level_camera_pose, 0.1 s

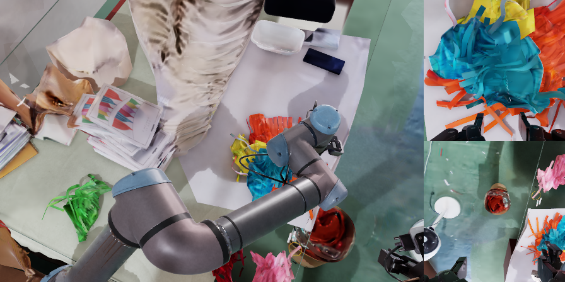R 406 830 171, 17 87 47, -95 1 31, 88. L 279 1154 525, -1 100 2, 43 -1 90, 47. Camera 1255, 0 88 47, 100 0 0
R602707293517587547405501531088 L570789381499600502543499590047

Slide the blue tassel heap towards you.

L572790383500600500554500584048
